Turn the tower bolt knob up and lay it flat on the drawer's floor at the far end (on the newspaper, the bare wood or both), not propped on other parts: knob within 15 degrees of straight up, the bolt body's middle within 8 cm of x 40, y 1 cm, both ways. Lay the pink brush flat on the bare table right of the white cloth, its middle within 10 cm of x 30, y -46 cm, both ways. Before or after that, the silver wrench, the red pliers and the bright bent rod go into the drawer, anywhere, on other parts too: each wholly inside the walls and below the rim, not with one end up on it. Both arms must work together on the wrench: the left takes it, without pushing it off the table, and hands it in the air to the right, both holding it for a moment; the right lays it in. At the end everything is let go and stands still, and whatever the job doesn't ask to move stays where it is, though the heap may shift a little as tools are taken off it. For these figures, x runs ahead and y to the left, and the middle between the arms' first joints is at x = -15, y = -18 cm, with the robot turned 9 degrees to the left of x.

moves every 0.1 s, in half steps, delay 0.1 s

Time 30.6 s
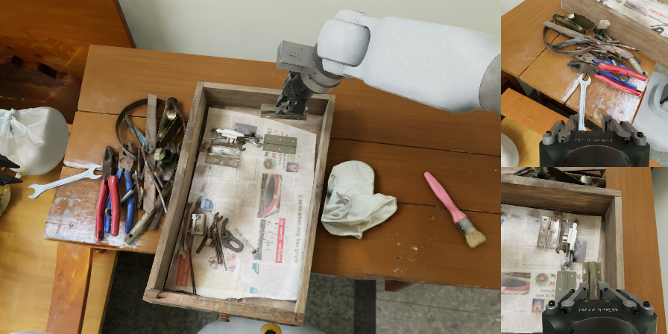C569 R513721367468594514509488599014e584598301 L383714328552585510538488408034e377595256

R501548508 L500542498505506512495
R501552514 L505556506509508515495
R503552508e507558505 L516554503507508513495
R505540506e512550503 L522542500505506510500
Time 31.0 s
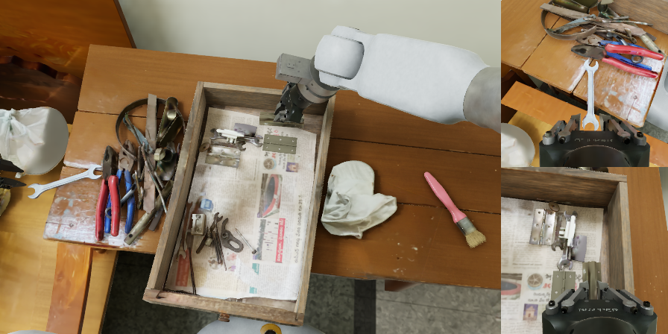C569 R512731368467594514509489599014e585608303 L382724329543589513534497406030e377595257

R499516506500502502514 L516520501
R502506504500500500511 L508506497
R505500506502500500509
R504502504
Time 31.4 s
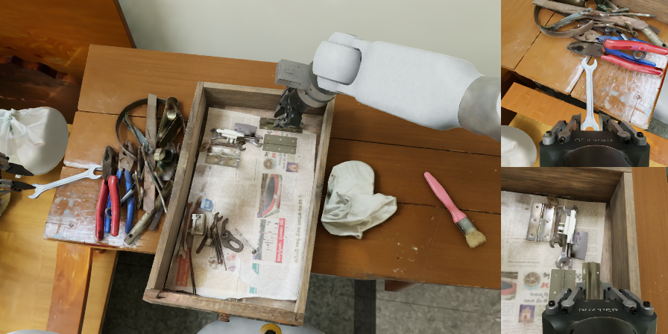C569 R512734368467593513509489599023e586613303 L384727329541590514532500405028e377596258

R502502502
hold
hold
R504486500
R506468497
